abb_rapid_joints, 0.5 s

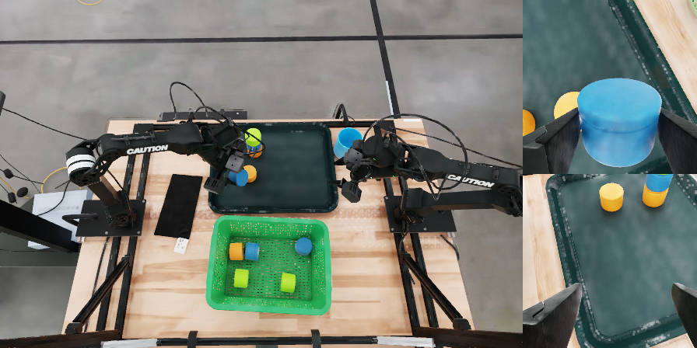R joints -18 48 40 -36 -1 0, 85 -209 191, 23 68 -69, 95 -32 -1, 62. L joints 23 96 72 -43 16 46, 104 86 142, -11 -45 -89, -90 42 -10, 51. Camera -301 4 1036, 42 1 -91, -1 -100 -1
T_ROB_R: MoveAbsJ [-17.9,48.0,40.0,-35.8,-0.6,0.3], vmax, fine, tool0;
T_ROB_R: g_MoveTo 61.6;
T_ROB_L: MoveAbsJ [23.0,95.6,72.0,-43.0,16.0,45.7], vmax, fine, tool0;
T_ROB_L: g_MoveTo 50.8;

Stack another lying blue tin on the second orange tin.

T_ROB_R: g_MoveTo 62.3;
T_ROB_L: MoveAbsJ [34.4,93.0,65.6,-39.0,23.0,39.6], vmax, fine, tool0;
T_ROB_L: g_MoveTo 38.4;
